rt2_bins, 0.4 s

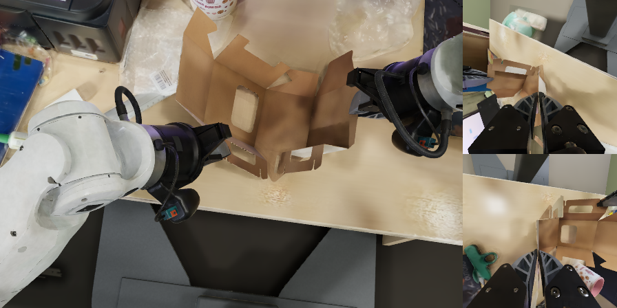R 368 -120 117, 3 40 -91, 4 91 40, 2. L 281 60 110, 29 -52 -80, -34 73 -60, 1. Camera 105 22 811, 24 3 -97, 13 -99 0

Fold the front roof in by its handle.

0 128 128 128 128 128 128 255 131 112 132 161 118 114 255
